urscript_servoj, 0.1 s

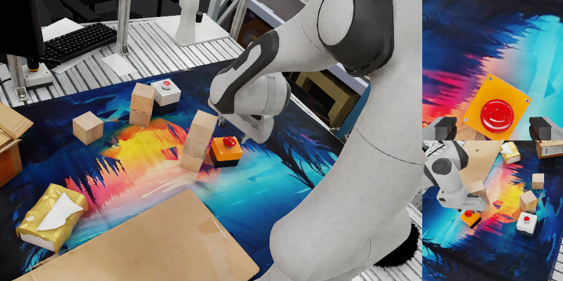R joints -10 9 -11 -146 3 155 97, 425 -167 113, 0 0 -100, -97 -25 0, 64. Camera -73 446 789, 50 -54 -68, -55 -80 23
servoj([-0.1752, 0.1571, -0.1885, -2.5482, 0.0608, 2.7082, 1.6874])
rq_move(45)

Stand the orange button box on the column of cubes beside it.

servoj([-0.1772, 0.1804, -0.1835, -2.5521, 0.0722, 2.7281, 1.6793])
rq_move(38)
